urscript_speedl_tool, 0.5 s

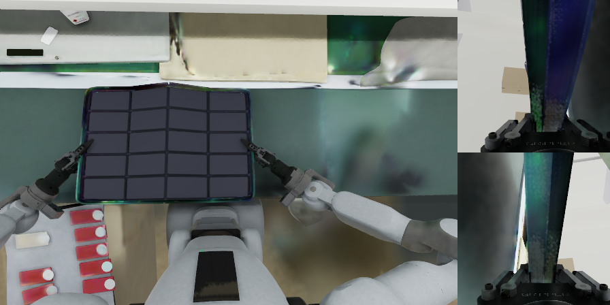R 91 837 55, -80 10 59, -1 -99 16, 23. L -389 833 51, 66 11 74, 1 99 -16, 21. Camera 950, 5 100 3, 100 -5 0

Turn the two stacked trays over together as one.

speedl(in_tool([0.048, -0.051, 0.074, 0.10, -0.01, -0.21]), a=5) # right
rq_move(255) # right
speedl(in_tool([-0.066, 0.057, -0.050, -0.06, -0.02, 0.23]), a=5) # left
rq_move(255) # left
